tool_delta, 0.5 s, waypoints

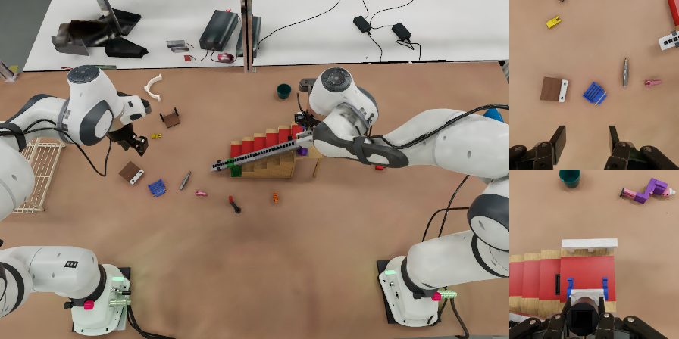R 186 939 630, 1 96 28, 100 -1 1, 29. L -396 918 527, 0 100 0, 94 0 -34, 51. Camera 1206, -1 90 44, 100 1 0

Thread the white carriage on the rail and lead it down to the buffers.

R500498501501501500471 L500500500500500500501
